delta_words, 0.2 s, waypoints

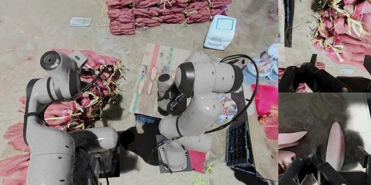R 210 1097 471, 19 98 -11, -49 0 -87, 67. L -307 710 493, -4 89 45, -100 -2 -6, 89. Camera 1138, 0 88 47, 100 0 0

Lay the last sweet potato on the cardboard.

R left 2 down 26 away 4 cw 1 tipleft 1 open 1
